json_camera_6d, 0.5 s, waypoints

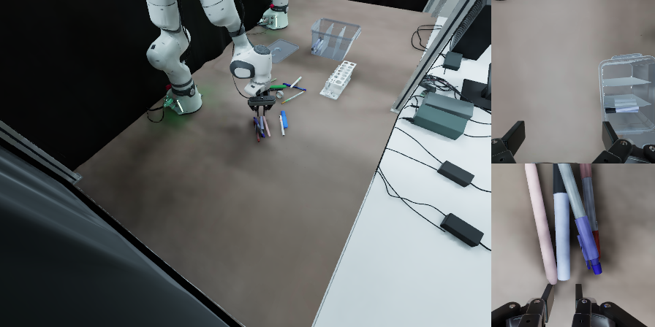R 82 -270 1188, 5 55 83, -100 3 4, 28. L 690 -1107 1151, 9 50 86, -61 71 -35, 88. Camera 862, -6 -55 -83
{"right": {"position": [0.082, -0.270, 1.188], "rotation": [-0.001, 0.833, -0.554, -0.999, 0.028, 0.044], "gripper": 0.028}, "left": {"position": [0.690, -1.107, 1.151], "rotation": [0.790, 0.495, -0.363, -0.607, 0.713, -0.350], "gripper": 0.088}}

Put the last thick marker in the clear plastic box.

{"right": {"position": [0.082, -0.244, 1.169], "rotation": [0.017, 0.834, -0.551, -0.999, 0.042, 0.033], "gripper": 0.028}, "left": {"position": [0.690, -1.107, 1.151], "rotation": [0.790, 0.495, -0.363, -0.607, 0.713, -0.350], "gripper": 0.088}}
